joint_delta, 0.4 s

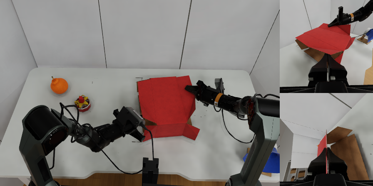R joints -9 112 -50 -71 -60 105, 435 -188 159, 62 74 -27, 4 -37 -93, 3. L joints -42 102 -27 5 -49 -2, 288 12 149, 63 -69 -35, -74 -67 0, 0. Camera -235 9 980, 62 1 -79, 2 -100 0

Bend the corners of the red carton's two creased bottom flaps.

R500500500500500499497 L498431428534685468500
